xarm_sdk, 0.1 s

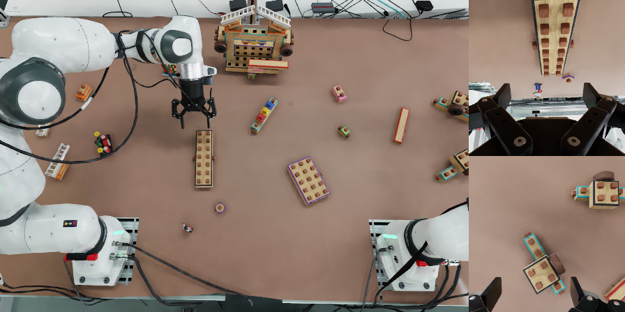R 515 -837 206, -22 -10 -97, -47 88 1, 83. L 364 203 139, -71 -4 -70, 1 -100 4, 88. Camera -49 58 1044, 33 1 -95, 1 -100 -1
right.set_servo_cartesian([515.3, -837.1, 206.5, 179.3, -14.0, -151.8])
right.set_gripper_position(796)
left.set_servo_cartesian([364.3, 203.2, 139.2, 176.6, 45.3, -1.6])
left.set_gripper_position(843)

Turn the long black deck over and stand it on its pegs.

right.set_servo_cartesian([514.0, -836.7, 208.3, 179.4, -13.7, -151.9])
right.set_gripper_position(794)
left.set_servo_cartesian([363.5, 188.6, 86.3, 180.0, 44.9, 2.0])
left.set_gripper_position(844)
